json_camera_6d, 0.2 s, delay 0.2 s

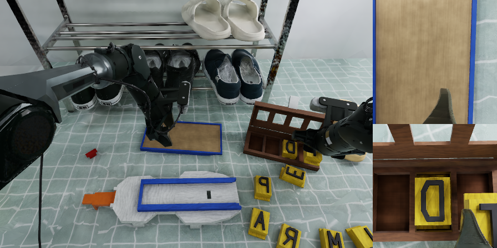R 323 57 575, 17 26 95, 95 22 -23, 35. L -45 22 595, 32 66 68, -9 74 -67, 58. Camera 527, 0 -69 -72
{"right": {"position": [0.323, 0.057, 0.575], "rotation": [0.269, -0.941, 0.206, 0.948, 0.220, -0.232], "gripper": 0.035}, "left": {"position": [-0.045, 0.022, 0.595], "rotation": [0.943, -0.156, -0.292, -0.087, 0.735, -0.672], "gripper": 0.058}}

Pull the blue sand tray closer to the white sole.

{"right": {"position": [0.323, 0.057, 0.575], "rotation": [0.269, -0.941, 0.206, 0.948, 0.220, -0.232], "gripper": 0.000}, "left": {"position": [-0.052, 0.025, 0.596], "rotation": [0.950, -0.145, -0.277, -0.088, 0.725, -0.683], "gripper": 0.058}}
